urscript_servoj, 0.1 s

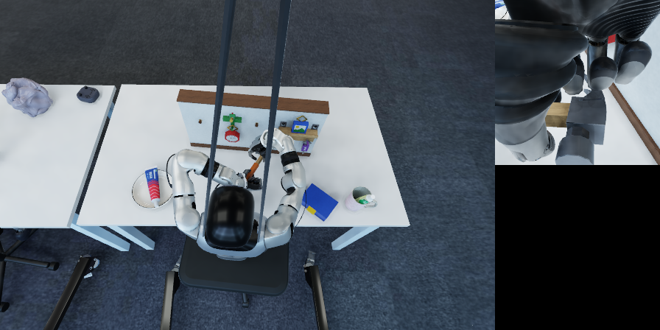R joints -70 -30 42 45 -19 -47 73, 331 -71 158, -54 -14 -83, 39 84 -39, 35, tips -39 70 131, -38 118 130, -32 75 77, -47 78 73, -57 81 60. L joints -98 32 -94 -30 82 -38 -27, 269 -37 153, 96 2 -27, -23 -50 -84, 18, tips 14 81 130, 12 112 129, 14 81 76, 29 84 75, 42 84 66. Camera -196 -47 1057, 48 3 -88, 9 -100 2
servoj([-1.2253, -0.5168, 0.7298, 0.7835, -0.3247, -0.8151, 1.2689]) # right
rq_move(150) # right
set_thumb([-0.039, 0.070, 0.131]) # right
set_index([-0.038, 0.118, 0.130]) # right
set_middle([-0.032, 0.075, 0.077]) # right
set_ring([-0.047, 0.078, 0.073]) # right
set_little([-0.057, 0.081, 0.060]) # right
servoj([-1.7032, 0.5521, -1.6453, -0.5180, 1.4332, -0.6591, -0.4701]) # left
rq_move(200) # left
set_thumb([0.014, 0.081, 0.130]) # left
set_index([0.012, 0.112, 0.129]) # left
set_middle([0.014, 0.081, 0.076]) # left
set_ring([0.029, 0.084, 0.075]) # left
set_little([0.042, 0.084, 0.066]) # left

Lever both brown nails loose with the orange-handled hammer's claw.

servoj([-1.2339, -0.5253, 0.7101, 0.7837, -0.3022, -0.8107, 1.2690]) # right
rq_move(137) # right
rq_move(255) # left
